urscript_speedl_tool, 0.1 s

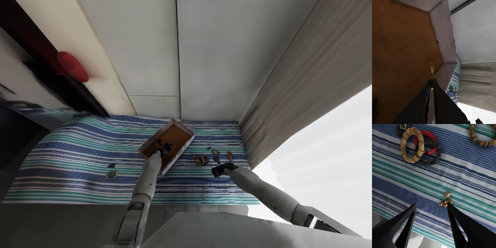R 249 955 223, -23 96 17, 92 16 35, 64. L -130 925 441, 47 56 68, 60 -77 22, 7. Base. Camera 1041, 0 81 59, 100 0 0

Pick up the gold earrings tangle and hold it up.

speedl(in_tool([-0.039, 0.014, 0.019, -0.09, -0.13, -0.38]), a=5) # right
rq_move(75) # right
speedl(in_tool([0.014, -0.075, 0.045, 0.12, -0.02, -0.09]), a=5) # left
rq_move(251) # left
set_base([0.000, 0.000, 0.00])
